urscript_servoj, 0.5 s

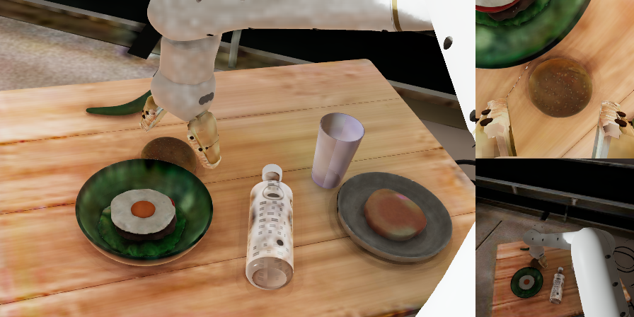R joints 9 60 49 68 -42 70 -76, 634 76 34, 0 0 -100, 72 70 0, 118. Camera -110 220 704, 71 -24 -67, -20 -97 13
servoj([0.1484, 1.0456, 0.8466, 1.1944, -0.7253, 1.2239, -1.3277])
rq_move(75)

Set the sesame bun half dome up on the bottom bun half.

servoj([0.1496, 1.0566, 0.8860, 1.1792, -0.7529, 1.2501, -1.5197])
